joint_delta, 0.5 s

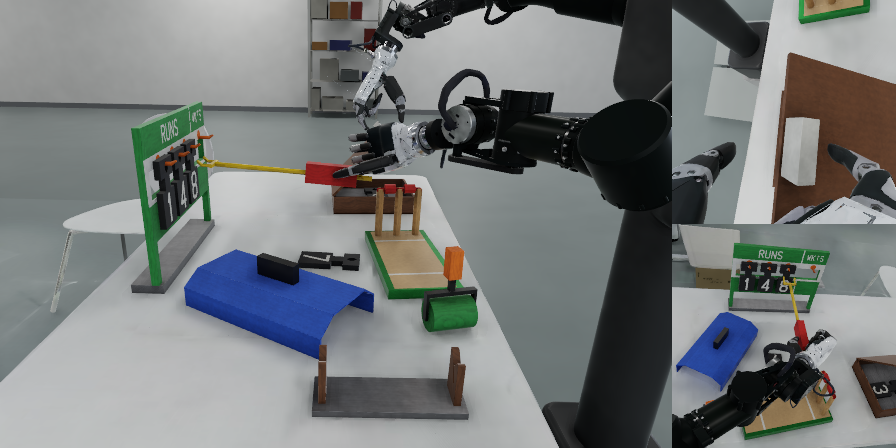R joints 89 -46 -28 48 -62 42 28, 438 -313 185, -42 37 -83, 91 23 -35, 66, tips 0 87 197, 0 179 207, -11 117 143, -31 122 144, -48 130 145. L joints -46 -1 -34 -75 -131 -10 -21, 512 -13 145, 86 20 -46, 7 -96 -28, 21, tips 26 106 197, 28 159 206, 31 119 145, 49 121 142, 66 128 140. Camera 427 808 370, 10 -93 -36, -99 -11 1

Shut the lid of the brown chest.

R479551499429512538510480t500506500i499493500r500500500 L500500500500500500500479t500500500i500500500l500500500
